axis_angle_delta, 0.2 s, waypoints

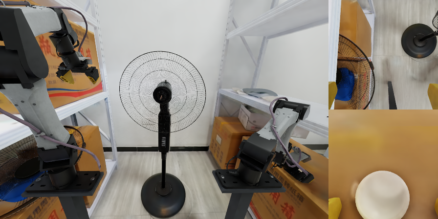R 182 -767 608, -4 -87 -49, -100 4 2, 93. L 275 361 1066, 47 1 -88, 1 -100 0, 94. Camera -308 -4 1127, 95 -3 -32, -3 -100 2

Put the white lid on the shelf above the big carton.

right position: 0.5 -1.5 -1.3; rotation: 0.18 0.15 0.97 1.3; gripper: 9.4
left position: 0.0 0.0 0.0
